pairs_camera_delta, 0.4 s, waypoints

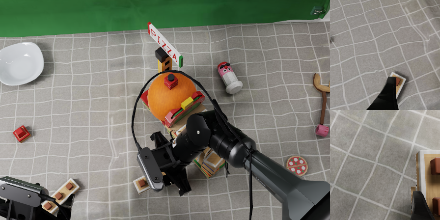R -21 150 868, -45 54 71, -45 -82 35, 31. L -218 166 750, 20 -35 91, 96 26 -11, 66. Camera 929, 0 -38 -92

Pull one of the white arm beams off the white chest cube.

R: position x=-35 y=+18 z=-91 rotation rx=-5.5 ry=+4.4 rz=+21.5 grip=-13 | L: position x=+0 y=+1 z=+2 rotation rx=-0.4 ry=+0.0 rz=+0.0 grip=-1
